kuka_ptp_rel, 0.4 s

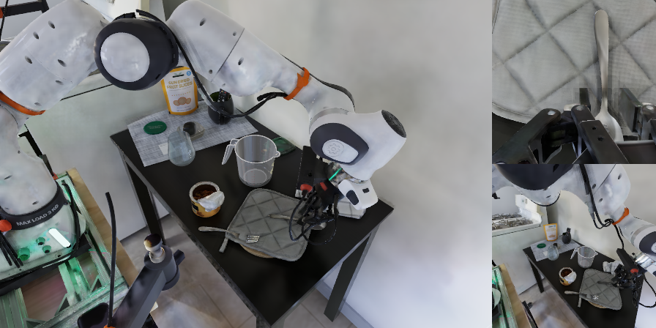R joints -22 57 -21 -72 23 101 6, 526 -359 46, -26 31 -91, 79 61 -3, 28. Camera 86 -670 691, 47 59 -66, 78 -63 -1

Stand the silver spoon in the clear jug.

PTP_REL {A1 0.03, A2 0.08, A3 0.38, A4 -1.14, A5 0.03, A6 1.22, A7 0.04}
